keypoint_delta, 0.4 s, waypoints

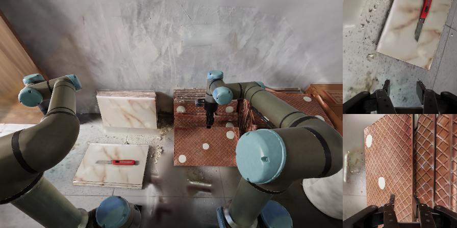R 200 753 591, -1 98 -21, 4 21 98, 33. L -615 712 522, 8 96 -28, 26 -29 -92, 49. Camera 930, -2 74 67, 100 3 0

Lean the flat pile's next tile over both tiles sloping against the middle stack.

R520411489500499496500501504 L500500500499501504501499496
